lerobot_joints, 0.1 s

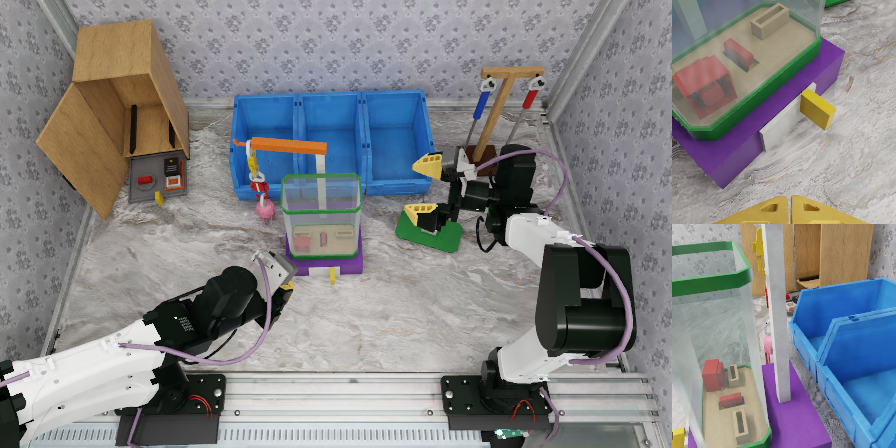R joints -2 89 44 21 -76 -22, 341 -153 209, 24 97 -10, 97 -24 -3, 93. L joints -56 47 18 -5 -8 -5, 181 89 117, 58 -58 -57, -71 -71 0, 0. Camera -153 -5 943, 49 0 -87, 0 -100 0
{"right_j1.pos": -1.9, "right_j2.pos": 89.4, "right_j3.pos": 44.1, "right_j4.pos": 21.3, "right_j5.pos": -76.3, "right_j6.pos": -21.9, "right_grip.pos": 99, "left_j1.pos": -55.8, "left_j2.pos": 47.4, "left_j3.pos": 18.2, "left_j4.pos": -5.1, "left_j5.pos": -7.9, "left_j6.pos": -5.2, "left_grip.pos": 0}

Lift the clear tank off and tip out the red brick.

{"right_j1.pos": 2.7, "right_j2.pos": 91.6, "right_j3.pos": 43.4, "right_j4.pos": 28.3, "right_j5.pos": -80.1, "right_j6.pos": -21.0, "right_grip.pos": 100, "left_j1.pos": -55.7, "left_j2.pos": 47.8, "left_j3.pos": 19.2, "left_j4.pos": -3.1, "left_j5.pos": -7.1, "left_j6.pos": -4.4, "left_grip.pos": 0}
